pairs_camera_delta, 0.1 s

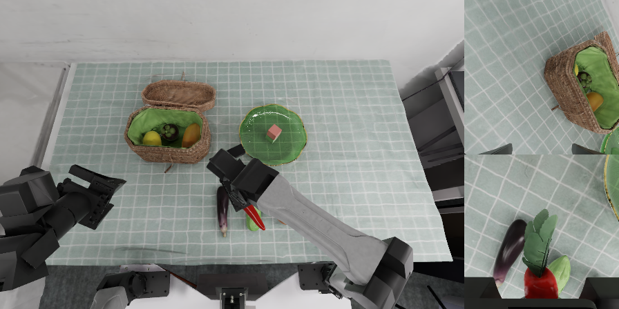R 38 141 631, -8 21 97, 89 -43 17, 29. L -293 102 543, -8 -26 96, 52 -83 -19, 74. Camera 755, 0 -33 -94

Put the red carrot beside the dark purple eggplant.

R: position x=-35 y=+10 z=+12 rotation rx=-1.3 ry=+3.0 rz=+5.6 grip=-29 | L: position x=+0 y=+0 z=+0
